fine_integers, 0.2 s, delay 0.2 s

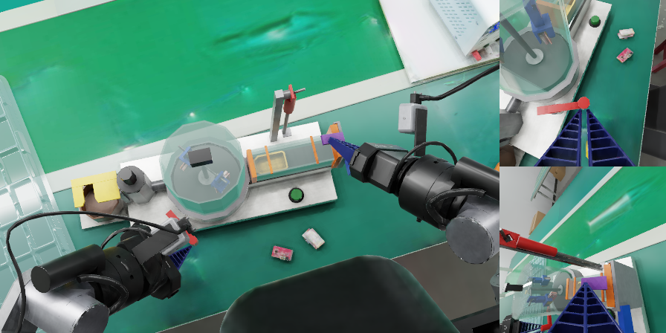R 350 -185 169, 75 44 -50, -6 -71 -71, 0. L 267 94 90, 20 -63 -75, -95 -30 0, 9. Camera 138 21 1119, 22 -7 -97, -29 -96 0
34966,-18476,16888,-22045,4725,-9641,0,26741,9416,9002,21036,-15438,7901,892

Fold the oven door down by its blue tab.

30928,-20483,16169,-23311,4215,-10072,2300,26614,10024,10569,21056,-15316,8021,763
